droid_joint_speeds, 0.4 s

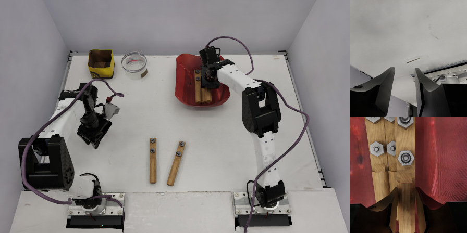R joints 19 132 105 -33 13 22, 508 -139 54, 52 -2 -85, -2 -100 1, 27. L joints 1 85 59 -63 0 35, 212 330 104, -1 1 -100, -51 -86 0, 35. Camera -164 18 978, 49 0 -87, -1 -100 0

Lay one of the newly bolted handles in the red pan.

[0.00, 0.00, -0.01, 0.01, 0.00, 0.00, 1.00, 0.00, 0.00, 0.00, 0.00, 0.00, 0.00, 0.62]
